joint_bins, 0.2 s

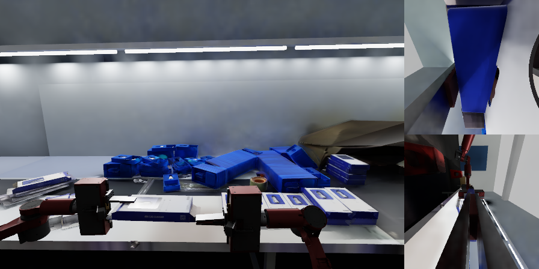R joints 146 -98 -87 -76 82 91 -138, 513 3 161, 0 100 0, 0 0 100, 0. L joints -143 -51 148 -79 29 -57 -1, 592 208 157, 1 -100 -1, 0 1 -100, 28. Torso joints 264. Base. Camera 70 0 462, 98 -1 -18, -1 -100 -1

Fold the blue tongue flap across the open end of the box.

129 126 127 133 126 126 125 0 128 128 128 128 128 128 128 67 128 128 128 128
